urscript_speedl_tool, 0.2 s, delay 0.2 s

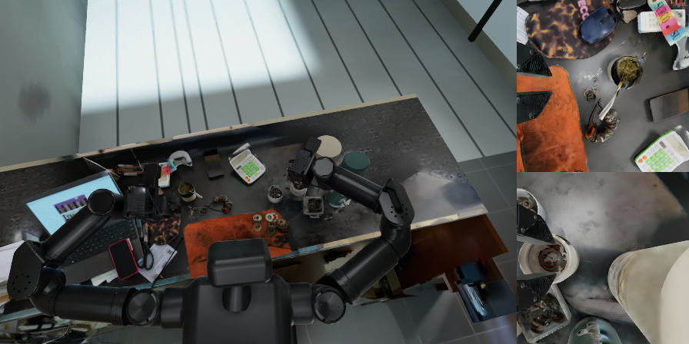R 176 1161 592, 10 98 18, 88 0 -48, 35. L -297 1071 429, 17 95 25, 99 -17 -2, 18. Camera 1276, 0 87 48, 100 0 0

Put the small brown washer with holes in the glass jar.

speedl(in_tool([-0.204, -0.045, -0.072, 0.04, -0.22, -0.69]), a=5) # right
rq_move(152) # right
speedl(in_tool([0.000, 0.000, 0.000, 0.00, 0.00, 0.00]), a=5) # left
rq_move(211) # left
